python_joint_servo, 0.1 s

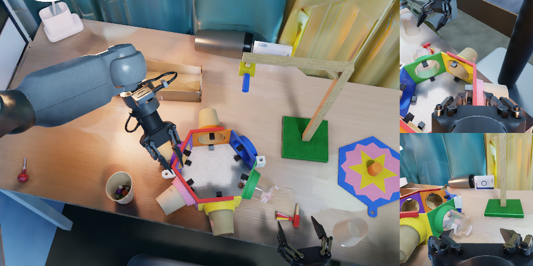R joints -19 22 -93 110 47 46 46, 369 -208 92, 88 35 -32, 33 -94 -9, 88. L joints -23 -59 87 -62 -41 -29 73, 438 106 139, -46 -48 -74, -72 69 0, 32. Camera 120 -13 1089, 40 7 -91, 18 -98 0
right.servo_j([-0.334, 0.375, -1.616, 1.924, 0.816, 0.808, 0.810])
right.gripper.move(0.088)
left.servo_j([-0.401, -1.023, 1.516, -1.086, -0.708, -0.513, 1.279])
left.gripper.move(0.032)

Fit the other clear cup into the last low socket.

right.servo_j([-0.600, 0.334, -1.368, 1.888, 0.756, 0.809, 0.806])
right.gripper.move(0.089)
left.servo_j([-0.411, -1.027, 1.540, -1.087, -0.723, -0.520, 1.269])
left.gripper.move(0.031)
